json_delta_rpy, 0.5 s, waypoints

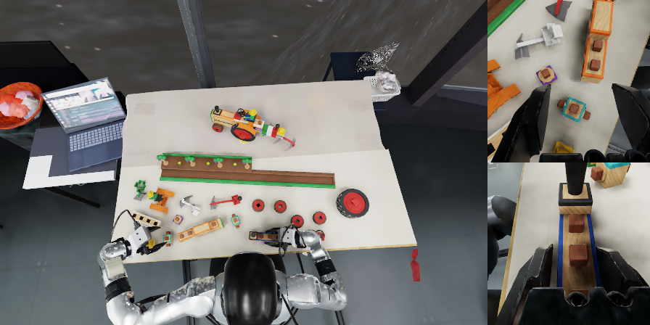R 163 -74 11, 9 91 -41, 99 -10 -1, 40. L 168 312 129, 36 -65 -67, -88 -48 0, 54. Camera 77 4 1031, 37 1 -93, -3 -100 -2

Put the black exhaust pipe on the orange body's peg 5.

{"right": {"position": {"x": -0.3, "y": 3.6, "z": 1.0}, "rotation": {"roll": 0.2, "pitch": -0.1, "yaw": 0.6}, "grip": 0.21}, "left": {"position": {"x": -0.3, "y": -0.1, "z": 0.0}, "rotation": {"roll": 0.0, "pitch": 0.1, "yaw": -0.1}, "grip": 0.64}}
